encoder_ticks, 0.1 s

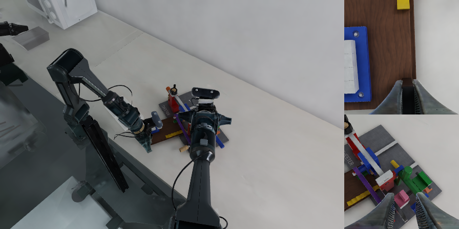R joints 33 65 -54 -2 44 3, 262 -136 266, 58 32 -75, 53 -85 4, 23. L joints -65 98 -42 18 31 -58, 137 42 40, 21 -10 -97, -43 -90 0, 11. Camera -153 -356 907, 44 39 -81, 67 -75 0
2420,2789,1433,2028,2547,2079,23,1310,3168,1568,2256,2403,1383,11

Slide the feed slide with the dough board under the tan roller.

2420,2789,1433,2028,2547,2079,25,1311,3188,1544,2260,2412,1356,0
